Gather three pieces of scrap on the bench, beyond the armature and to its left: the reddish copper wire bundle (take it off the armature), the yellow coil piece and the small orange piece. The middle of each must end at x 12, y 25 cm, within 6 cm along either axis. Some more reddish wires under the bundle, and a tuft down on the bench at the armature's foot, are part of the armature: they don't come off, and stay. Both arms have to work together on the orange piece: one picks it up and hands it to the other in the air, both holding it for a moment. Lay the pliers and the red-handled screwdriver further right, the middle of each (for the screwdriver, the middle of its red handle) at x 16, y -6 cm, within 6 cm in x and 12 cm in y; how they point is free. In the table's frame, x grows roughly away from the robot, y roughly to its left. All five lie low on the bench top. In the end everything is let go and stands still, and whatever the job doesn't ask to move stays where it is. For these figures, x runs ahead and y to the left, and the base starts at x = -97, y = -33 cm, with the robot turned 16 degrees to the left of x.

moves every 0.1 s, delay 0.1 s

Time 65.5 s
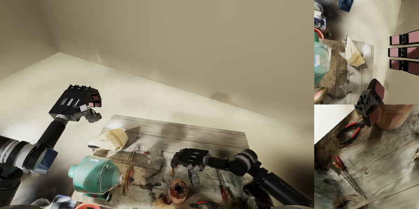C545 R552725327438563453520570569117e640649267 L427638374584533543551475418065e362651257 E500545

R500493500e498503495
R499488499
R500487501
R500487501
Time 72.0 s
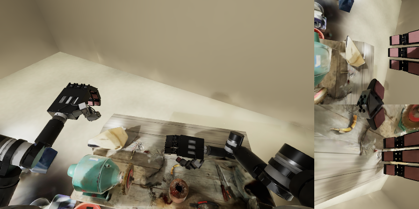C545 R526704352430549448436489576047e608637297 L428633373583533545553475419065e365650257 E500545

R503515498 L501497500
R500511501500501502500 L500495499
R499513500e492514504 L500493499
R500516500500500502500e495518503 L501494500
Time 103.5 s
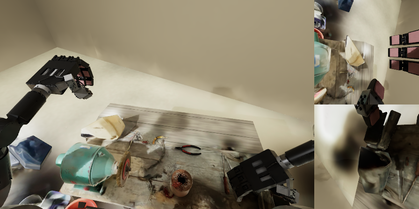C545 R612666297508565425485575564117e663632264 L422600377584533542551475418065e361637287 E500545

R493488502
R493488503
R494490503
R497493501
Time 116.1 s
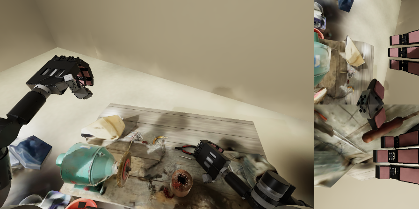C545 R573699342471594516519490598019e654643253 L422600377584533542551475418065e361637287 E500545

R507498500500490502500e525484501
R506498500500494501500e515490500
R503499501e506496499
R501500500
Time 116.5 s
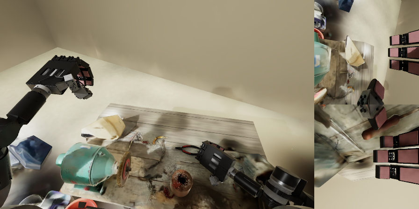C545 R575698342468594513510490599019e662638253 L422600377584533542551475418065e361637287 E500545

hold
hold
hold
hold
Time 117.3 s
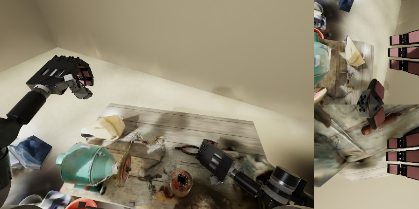C545 R575698342468594513510490599081e662638253 L422600377584533542551475418065e361637287 E500545

R500500500500500500536
R500500500500500500521
R500500500500500500505
hold
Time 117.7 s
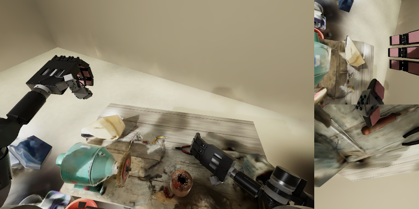C545 R575698342468594513510490599117e662638253 L422600377584533542551475418065e361637287 E500545

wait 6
R493501499500499502500e498502499
R476500494499496506500e492506496
R458496489498493511500e486511492
R447489489499493516500e481514488
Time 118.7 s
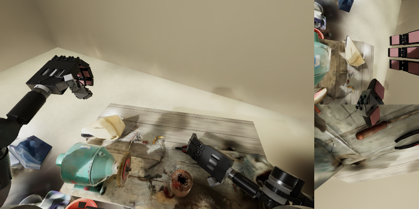C545 R564697340458590509504492600117e658640251 L422600377584533542551475418065e361637287 E500545

R447480494500495520500e478516486
R456473500502499521500e477515484
R470472506502504520500e478513484
R483476509502505516500e483510487
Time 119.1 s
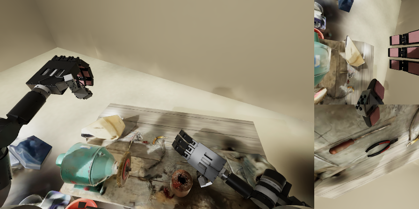C545 R545686340433573512505489599117e650646245 L422600377584533542551475418065e361637287 E500545

R493485507502504509500e490505492
R498496502501502503500e496502498
hold
hold
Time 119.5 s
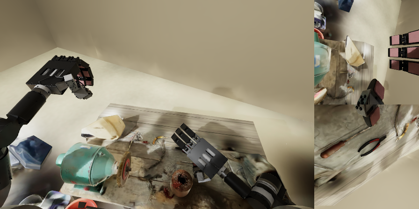C545 R543682342428567516510487599117e646648243 L422600377584533543551475418065e361637287 E500545

hold
hold
R496497498500500502500e499501500
R487490493500501507500e493504494
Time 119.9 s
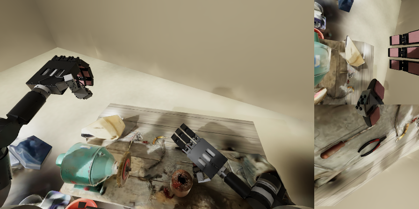C545 R542681342427566516510487599117e645649241 L422600377584533543551475418065e361637287 E500545

R478481488500503513500e483508484
R475473485499506519500e475510475
R480468485498511523500e469510467
R492469488497517525500e463509460
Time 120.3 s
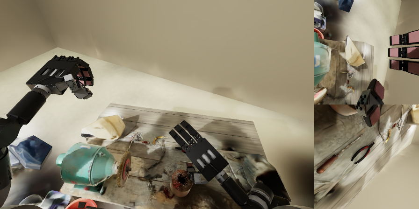C545 R533669336414544525523492597117e635651231 L422600376584533543551475418065e361637287 E500545

R508478490494522525500e458505454
R526493491489528523500e455500450
R541512486484533520500e453495449
R549532474480534516500e454489450
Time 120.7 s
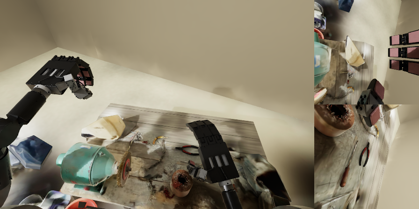C545 R545665332421520558561519577117e617651212 L422600376584533543551475418065e361637287 E500545

R551548460476534512500e456484452
R546556447474532509500e458481457
R537555438474527506500e464479464
R527547437476521504500e471481471
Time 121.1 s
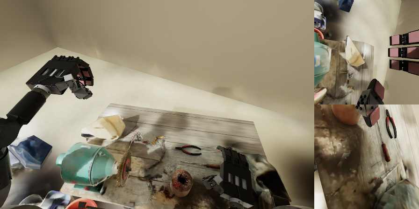C545 R567688310452539579583549526117e600645194 L422600377584533542551475418065e361637287 E500545

R516534447481515503500e479485480
R507519468489509501500e487491489
R502507489496503500500e494497497
R500502498
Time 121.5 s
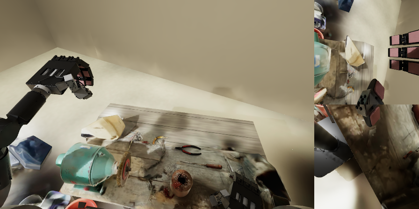C545 R571697296463552577584554504117e593640187 L422600377584533543551475418065e361637287 E500545

hold
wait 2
R500505499
R500509499
R501510500
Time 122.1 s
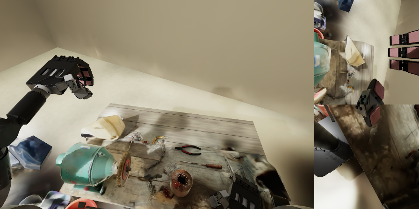C545 R571699295463552577584554504117e593640187 L422600376584533543551475418065e361637287 E500545

R501510500
R497505495
R493501490
R492501488
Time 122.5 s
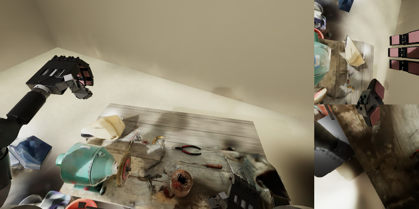C545 R570702294463552577584554504117e593640187 L422600376584533543551475418065e361637287 E500545

R494501490
R493500491
R492500490
R492500489
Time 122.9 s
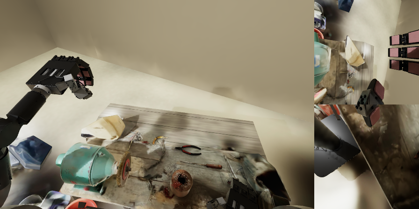C545 R567702289463552577584554504117e592639185 L422600376584533543551475418065e361637287 E500545

R494500490
R493501490
R492501489
R492500489
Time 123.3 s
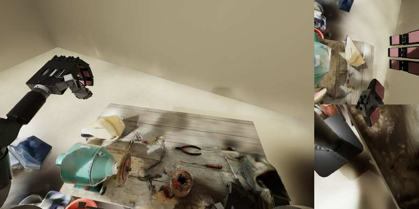C545 R563702285463552577584554504117e591637183 L422600376584533543551475418065e361637287 E500545

R493500491
R493500491
R493500489
R492501488
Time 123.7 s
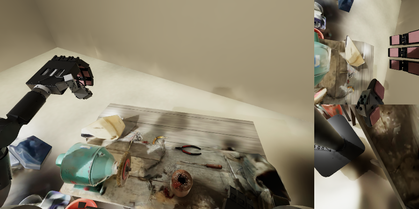C545 R560702280463552577584554504117e590636182 L422600376584533543551475418065e361637287 E500545

R493501491
R493500491
R493500489
R492500489
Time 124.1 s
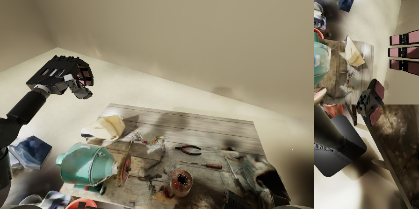C545 R557702276463552577584554504117e589634180 L422600376584533543551475418065e361637287 E500545

R493500491
R493501491
R493501489
R492500488
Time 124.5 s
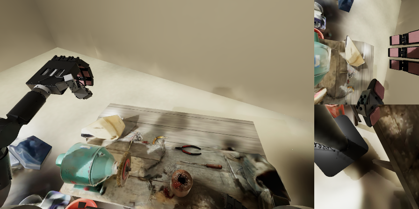C545 R554702272463552577584554504117e588633179 L422600376584533543551475418065e361637287 E500545

R493500491
R499500490500496500500
R504500488500492500500
R506501487500491500500
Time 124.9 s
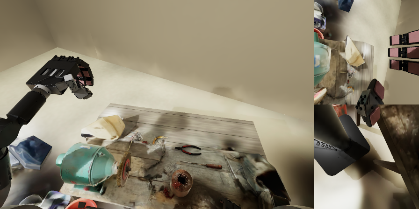C545 R553702267458552574584554509117e591631176 L422600376584533543551475418065e361637287 E500545

R504500490500493500500
R505500491500493500500
R506500489500491500500
R507501488500491500500
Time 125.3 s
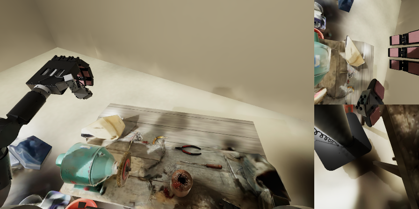C545 R555702263449552569582554520117e601630173 L422600377584533543551475418065e361637287 E500545

R505501491500494500500
R505500492500494500500
R506500492500493500500
R507500492500494499500
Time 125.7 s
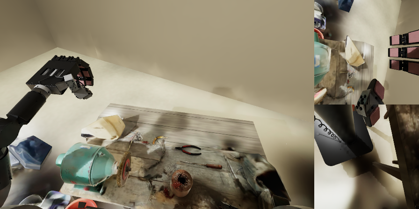C545 R557702259442552563579554528117e611629171 L422600377584533542551475418065e361637287 E500545

R505500492500494500500
R504501493500495500500
R504501496
R503500497500497500500
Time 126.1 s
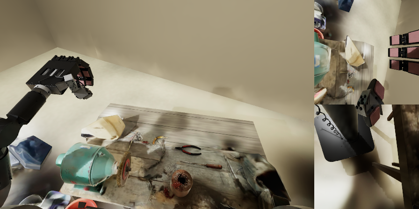C545 R559702256438552559577554534117e618627170 L422600377584533542551475418065e361637287 E500545

R503500496500495500500
R504500496500496500500
R504500496500497500500
R503500496499497500500
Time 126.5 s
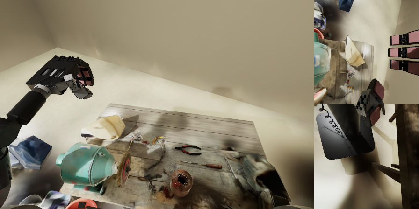C545 R561702255435552555575554538117e623626170 L422600377584533542551475418065e361637287 E500545

R503500497499497500500e505494496
R503500497e504494496
R503501497500498499500
R502500498
